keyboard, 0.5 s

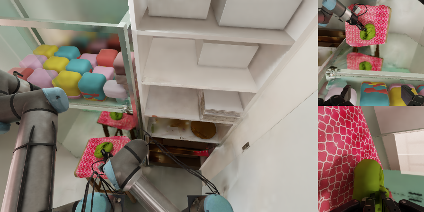R -414 1121 455, -61 50 62, -35 -87 36, 11. L -463 515 434, 1 90 44, -100 0 2, 87. Camera 917, 2 77 64, 100 -2 0

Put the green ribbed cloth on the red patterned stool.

R> d10 f14 s10 x11
